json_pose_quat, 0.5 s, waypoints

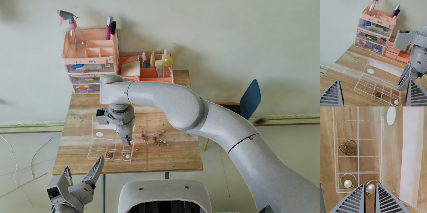R 510 128 56, 8 -1 -100, 99 -11 8, 18. L 345 257 172, 93 0 -35, 11 -94 31, 119. Camera -123 5 995, 66 -1 -75, -3 -100 -1
{"right": {"position": [0.510, 0.128, 0.056], "rotation": [0.031, 0.745, 0.665, 0.024], "gripper": 0.018}, "left": {"position": [0.345, 0.257, 0.172], "rotation": [0.096, 0.812, 0.137, 0.560], "gripper": 0.119}}

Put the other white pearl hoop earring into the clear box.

{"right": {"position": [0.505, 0.136, 0.048], "rotation": [0.028, 0.743, 0.669, 0.022], "gripper": 0.012}}
